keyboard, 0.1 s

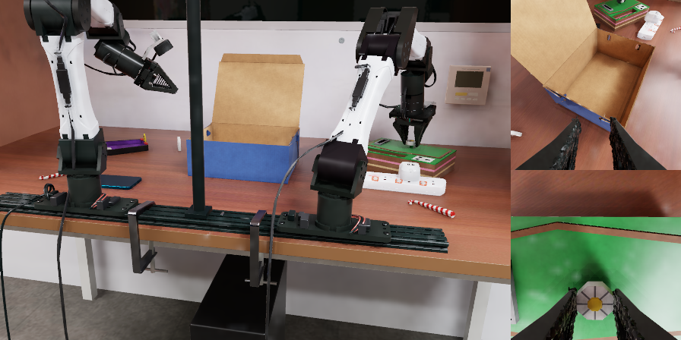R 426 291 1164, 17 97 20, 77 0 -64, 28. L -210 148 1123, 82 53 20, 23 0 -97, 24. Camera 367, 0 31 95, 100 -1 0

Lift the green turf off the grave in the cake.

R> a3 r13 s4 x28
